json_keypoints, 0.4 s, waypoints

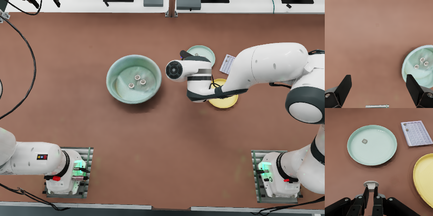R 476 -92 88, 43 -27 -86, -54 -84 -1, 15. L 612 523 417, 3 -5 -100, 1 -100 5, 89. Camera -55 37 1038, 33 1 -94, 1 -100 -1
{"right": {"points": [424.4, -59.0, 191.4, 485.1, -77.0, 88.0, 466.2, -106.1, 87.8]}, "left": {"points": [608.7, 528.7, 537.2, 612.3, 468.6, 420.0, 611.5, 577.2, 414.8]}}

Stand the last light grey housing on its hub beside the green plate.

{"right": {"points": [419.8, -43.1, 130.2, 507.1, -63.8, 49.5, 498.0, -87.2, 49.5]}}
